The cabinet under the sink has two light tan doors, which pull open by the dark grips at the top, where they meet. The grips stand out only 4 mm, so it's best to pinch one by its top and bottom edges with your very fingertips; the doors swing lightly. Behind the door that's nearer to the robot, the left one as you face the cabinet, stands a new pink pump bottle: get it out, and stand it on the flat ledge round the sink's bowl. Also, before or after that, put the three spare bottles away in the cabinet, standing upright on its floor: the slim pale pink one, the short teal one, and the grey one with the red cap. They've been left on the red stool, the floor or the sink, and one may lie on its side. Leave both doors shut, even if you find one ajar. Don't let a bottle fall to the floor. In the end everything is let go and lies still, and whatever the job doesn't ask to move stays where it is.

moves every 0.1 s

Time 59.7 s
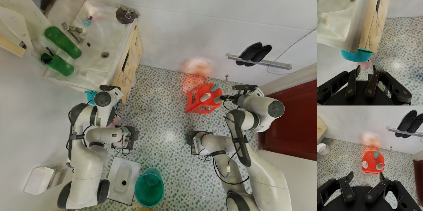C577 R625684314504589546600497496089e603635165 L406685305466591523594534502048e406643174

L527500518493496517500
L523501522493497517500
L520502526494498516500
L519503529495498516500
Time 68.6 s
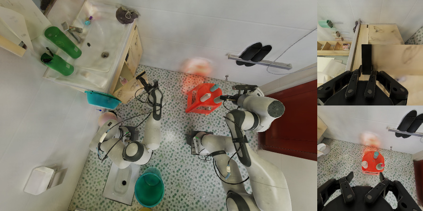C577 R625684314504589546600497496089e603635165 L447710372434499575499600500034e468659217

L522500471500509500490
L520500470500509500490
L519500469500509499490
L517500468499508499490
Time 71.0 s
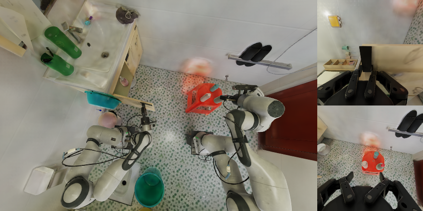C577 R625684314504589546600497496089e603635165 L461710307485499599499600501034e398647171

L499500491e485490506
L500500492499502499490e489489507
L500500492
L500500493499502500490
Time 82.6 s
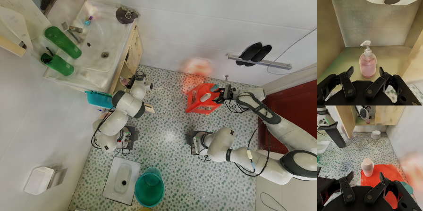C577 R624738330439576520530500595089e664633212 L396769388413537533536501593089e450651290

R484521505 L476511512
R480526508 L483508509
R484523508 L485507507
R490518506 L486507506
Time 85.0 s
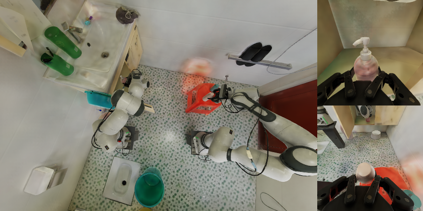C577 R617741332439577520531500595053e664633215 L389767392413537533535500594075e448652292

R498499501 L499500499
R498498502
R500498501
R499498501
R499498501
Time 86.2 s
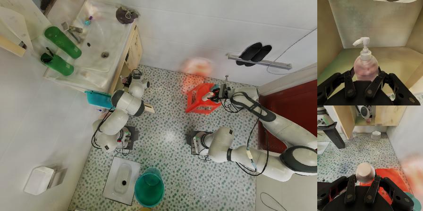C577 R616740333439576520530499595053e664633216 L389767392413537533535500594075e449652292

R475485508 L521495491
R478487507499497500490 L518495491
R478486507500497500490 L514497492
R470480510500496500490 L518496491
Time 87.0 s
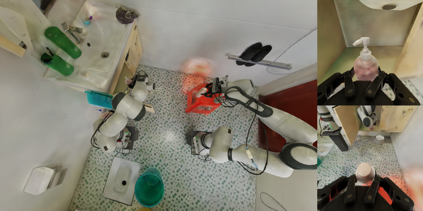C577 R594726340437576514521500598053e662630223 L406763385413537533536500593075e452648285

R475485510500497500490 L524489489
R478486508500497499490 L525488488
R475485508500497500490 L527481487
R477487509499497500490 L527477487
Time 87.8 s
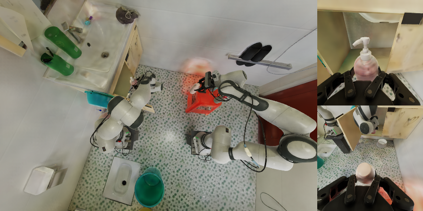C577 R576716345436576509514500599053e659627234 L425747376413537533536500593075e451638275

R489495506 L510480492
R489495505499499500490 L507479494
R485494505500498500490 L505474494499499500490
R479491508500497500490 L509462491
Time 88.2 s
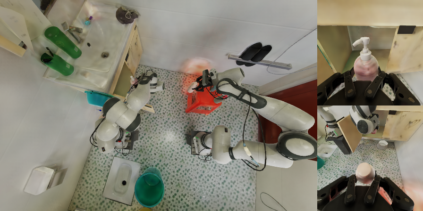C577 R570713347436576508511500599053e658626237 L428736374413537532535500594075e447632271

R487496506 L506474493
R489496506499499500490 L502478495
R486495505499498500490 L501474496500499501490
R479492508500497500490 L503460495
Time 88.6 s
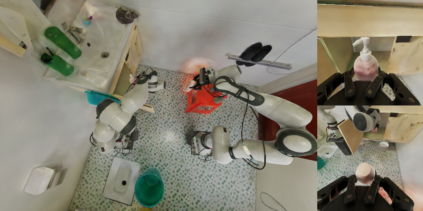C577 R564711349435576506509500600053e656625242 L430725371413538531534501594075e443627268

R486496506 L503472496
R489498506500499499490 L501477497
R486496506500498500490 L500474496
R478494509500497500490 L503460494
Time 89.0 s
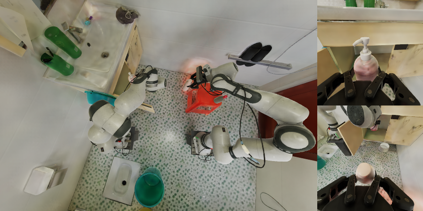C577 R557708351435576504506500600053e653625246 L431714369413537531533501594075e438622265

R486496507 L502471496
R489497506500498499490 L500477497500499501490
R486496506 L501474497
R478495508500497500490 L503461495
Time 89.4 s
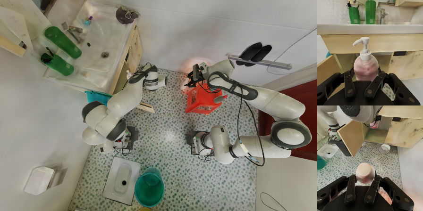C577 R551706353435576502503500600053e650624251 L431703367412537530532501595075e432618262

R485497507e494501514 L503471496
R489498507499499499490 L500475497
R487497506500498499490 L501472497
R478496508500497499490 L503460495501499500490
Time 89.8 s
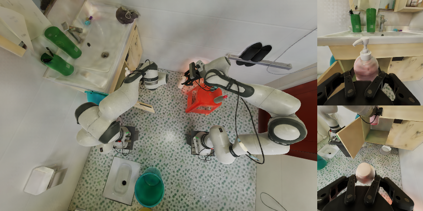C577 R545705355435576500501500600053e648624256 L432693366412537530532501595075e427615260

R485498506 L502471496
R488499507500499499490 L500476497
R486497507500498500490 L501472496
R478496508500497500490 L501460493
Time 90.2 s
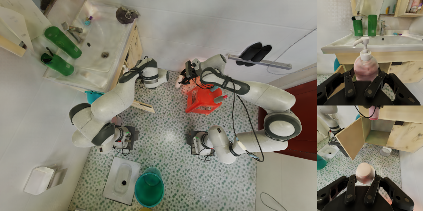C577 R537704358435576499498500600053e644624261 L432679363412538529531500595075e422612258

R485498506 L500471496
R488499506500498500490 L496477495
R485499507500497500490 L494474493
R477497509500497500490 L492462489
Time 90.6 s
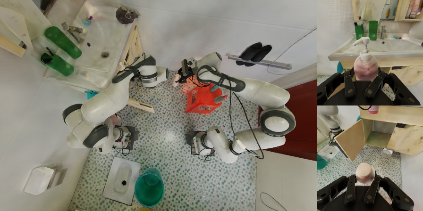C577 R530703360435576496494500600053e640625266 L430668360412538529531500595075e416610257

R485498507 L494473493
R488499507500498499490 L492478493500499501490
R485500507 L489476490
R476498509500497499490 L485468486
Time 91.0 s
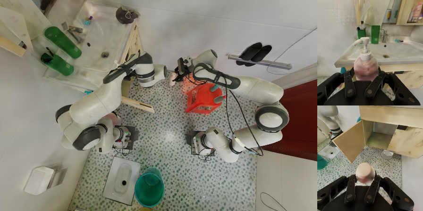C577 R525702362435576495492500600053e636626270 L427660357411537527530501596075e410609255

R474499510500497499490 L480469486
R476499511500497500490 L477474487
R480500509500497500490e491511519 L483481490
R477500510500497499490 L481481492
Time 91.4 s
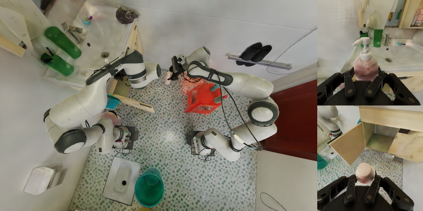C577 R514702365435576492487500599053e630630279 L418649351412538527530501595075e395607253

R474499512500496499490 L476482492
R467498513500496500490 L468483493
R468499512500496499490 L466486495
R484500509 L466491498
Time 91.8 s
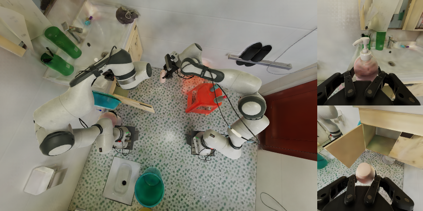C577 R502702369436576488482500598052e623634286 L405645349412538527530501595075e382608251

R496499505 L467494499
R503499502e506504502 L466497501
R503500500e507504502 L465497502
L466498503
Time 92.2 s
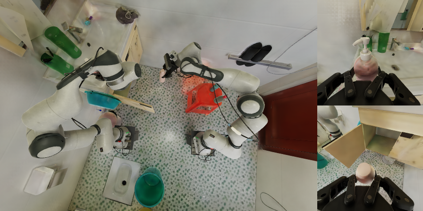C577 R501702370436576488482501598052e623636288 L391644349412538527530501596075e371610248

L466498503
L466500504
L466501504
L472511504e477510494
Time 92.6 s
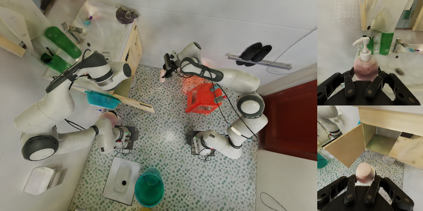C577 R501701370437576488482500598052e622636288 L379646350412538527530501596075e362613244

L477518504e481509496
L489514503
Re506506503 L494511502
Re506506503 L496510502
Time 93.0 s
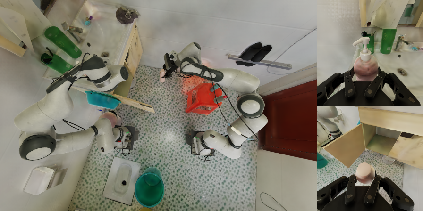C577 R501702370437576488482500598052e623637288 L372654351412538527530501595075e357616244

L494516502
L496509503
R499498499 L498504501
L499503501
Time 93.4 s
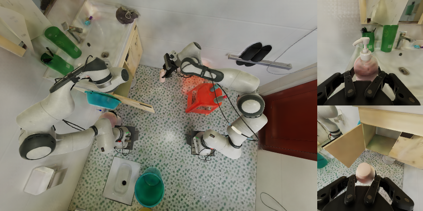C577 R501701370437576488482500598052e623638289 L371659351412538527530501595075e357616244

L498506501
L498504502
L499502502
Re505506503 L500502501
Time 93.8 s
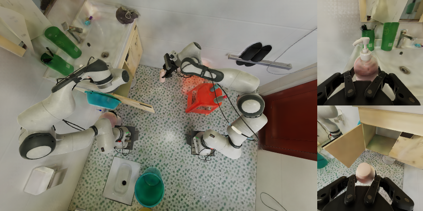C577 R501701370437576488482500598052e624638289 L371663351412538528530501595075e357616244

Re505506503 L500503501
L500502501
hold
hold
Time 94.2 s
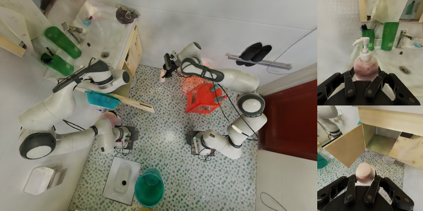C577 R502701370437576488482500598052e625639290 L371663351412537528530501595075e357616244

hold
hold
hold
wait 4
L500501501500500500514
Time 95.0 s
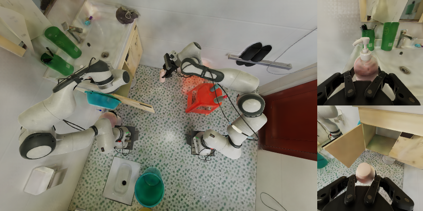C577 R501701370437576488482500598052e625639290 L371663351411537528530500595075e357616244

L500501501500500500514
L500501501500500500514
L499499500500500500508
L500497499
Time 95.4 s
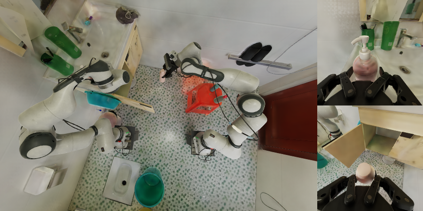C577 R501701370437576488482500598052e625639290 L371664352412538528530500595089e357616244

L500497499
hold
hold
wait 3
L512495496
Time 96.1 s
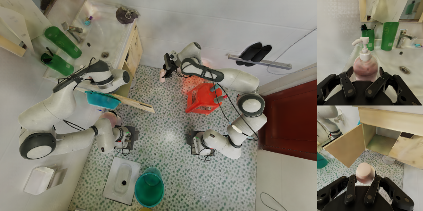C577 R501701370437576488482500598052e625639290 L371663352411537528530501595089e357616244

L524490492
L533486489
L533486490
L532489491
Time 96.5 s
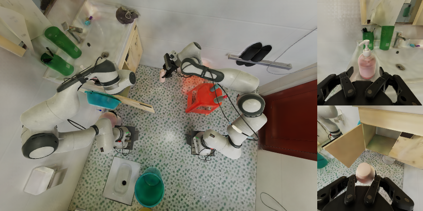C577 R501701370437576488482500598052e625639290 L383658348412537529531501595089e363613247

L533490491
L535493493
L536495494
L536497496
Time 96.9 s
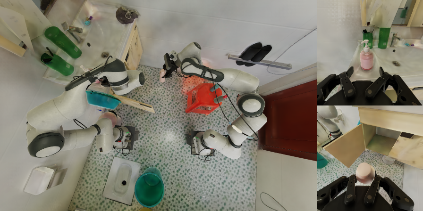C577 R501701370437576488482500598052e625639290 L398655345412537529531501595089e373610249

L536499496
L537502497500501500500
L537504497500503500500
L536507499501505500500
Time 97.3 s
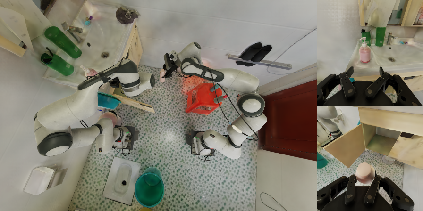C577 R501701370437576488482500598052e625639290 L413656344413537532534501594089e383608251

L534510501501506500500
L533514502500508500500
L533516502500510500500
L531518503500511500500
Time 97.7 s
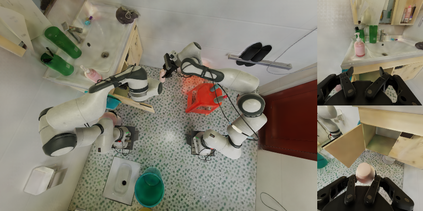C577 R501701370437576488482500598052e625639290 L427661344418537543546501589089e389607252

L531519504500511500500
L531519505501511500500
L532518504501511500500
L531518504501511500500
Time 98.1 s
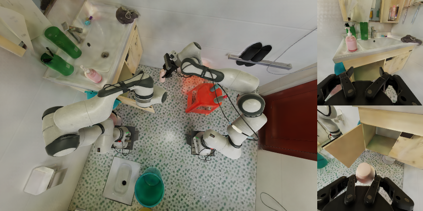C577 R501701370437576488482500598052e625639290 L440669345426537556560501580089e392607252

L531518504501511500500
L531518504501512500500
L531519504500512500500
L531519504500511500500
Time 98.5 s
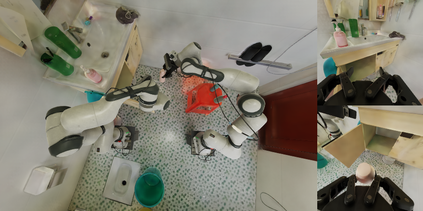C577 R501701370437576488482500598052e625639290 L452676346436538567573501568089e396607252

L532518505501511500500
L533518504501512500500
L531519504501512500500
L530519505500511500500
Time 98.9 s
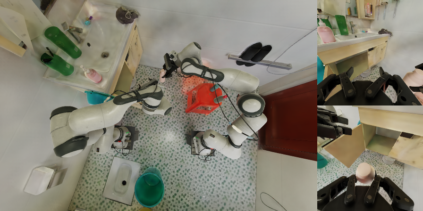C577 R501701370437576488482500598052e625639290 L466684348449538577583501555089e401607251

L531519505500511500500
L533519504501511500500
L532518504501511500500
L531519504501511500500
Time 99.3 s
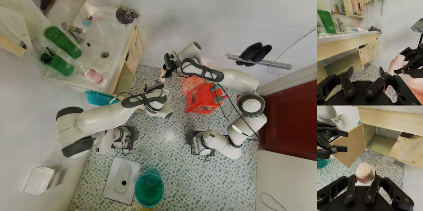C577 R501701370437576488482500598052e625639290 L479691349462537585591501541089e408608251

L532519505500512499500
L532519505500512499500
L531519504500511500500
L518511503501506500500
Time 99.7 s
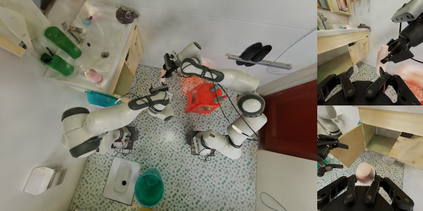C577 R501701370437576488482500598052e625639290 L490698350475538589596501527089e413609250

L517509503501506500500
L518509503500507500500
L520512503500507500500
L511508504501504500500
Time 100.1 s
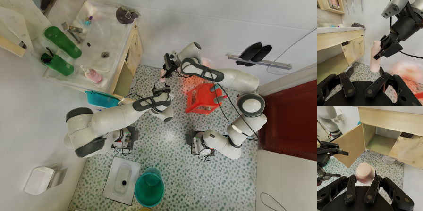C577 R501701370437576488482500598052e625639290 L498702351483537591598501518089e417610250

L510505502501503499500
L509506502500503499500
L510507502500504500500
L509506503500503500500
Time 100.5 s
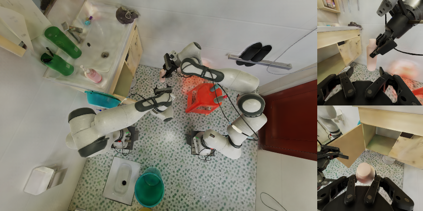C577 R501701370437576488482500598052e625639290 L501704351487537592599501513089e419610250

L507504502500502500500
L507504502500502500500
L508505502500503500500
L507504502
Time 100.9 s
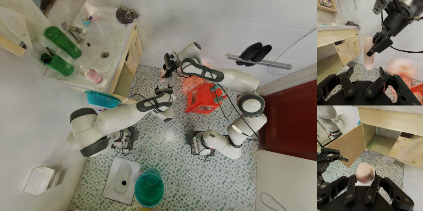C577 R501701370437576488482500598052e625639290 L504705351491538592600501510089e421611250

L503502502
L502501502
L501502501
L501502501
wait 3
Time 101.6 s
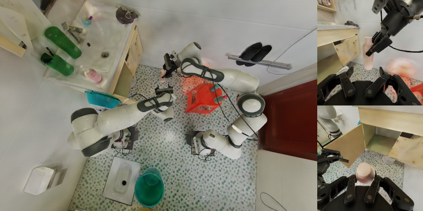C577 R501701370437576488482500598052e625639290 L504706351491538592600501510089e422611250

hold
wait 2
L499505512
L499510524500501501500
L499513533
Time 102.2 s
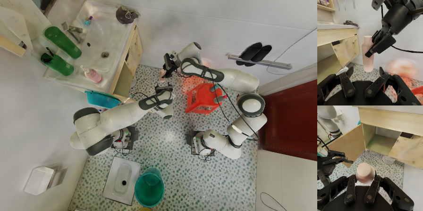C577 R501701370437576488482500598052e625639290 L504708356491537592600501509089e424612251

L500511528
L500506519500500501500
L500506514
L499505513
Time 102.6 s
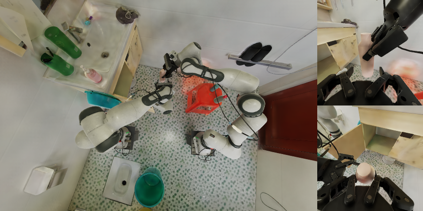C577 R501701370437576488482500598052e625639290 L504711365491537592600502509089e430615253

L499505513
L499504510
L500503508
L500503507
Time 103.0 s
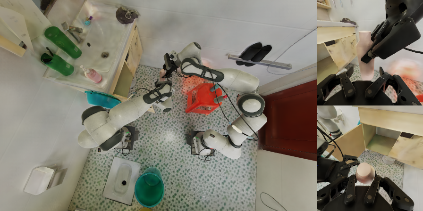C577 R501701370437576488482500598052e625639290 L503713370491537592600503509089e433616254

L500503507
L500503507
L500503507
L499502505
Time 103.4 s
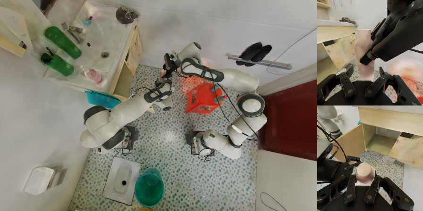C577 R501701370437576488482500598052e625639290 L503714372491537592600503509089e434617255

L500501502500500500460
L500499499500500500460
L500500499500500500460
L500500500500500500460
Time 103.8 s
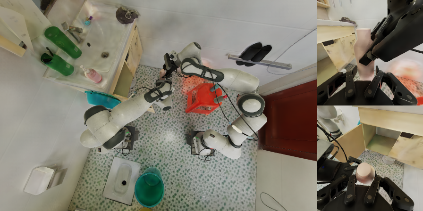C577 R501701370437576488482500598052e625639290 L503714373491537592600503509062e434617255

L500500500500500500460
L500500500500500500460
L500500500500500500460
L500500500500500500460
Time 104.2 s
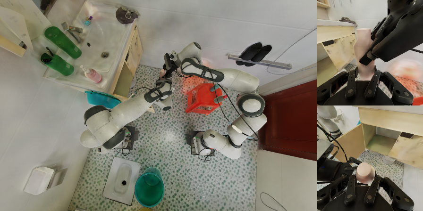C577 R502701370437576488482500598052e625639290 L503714373491537592600503509053e434617255

L500500500500500500460
hold
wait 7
R500500500500500500520
R500500500500500500520
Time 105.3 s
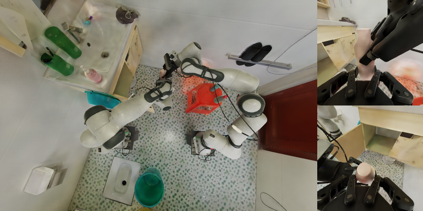C577 R502701370437576488482500598052e625639290 L503715373491537592600503509053e434617255

R500500500500500500520
R501502501500500500513
R502502501
hold
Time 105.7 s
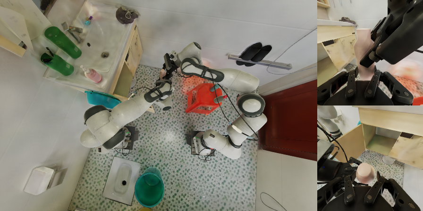C577 R501701370436576488482500598073e625639289 L503715373491537592600503509053e434617255

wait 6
R509489502 L489500496
R519478503 L479500493
R521476503 L477500492
R522480500 L478503493500496499490
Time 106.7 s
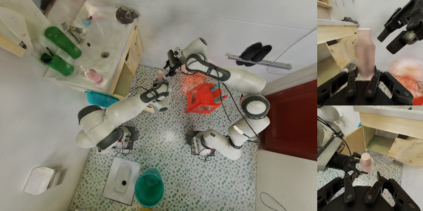C577 R508694371436576488482500598073e628637287 L496715371490538592600502509053e429615255

R522482500500501500500 L476506494500492500490
R521485500 L480507494500493500490
R525493494500501500500 L484510496500489500490
R526502490500502501500 L482514499500484499490
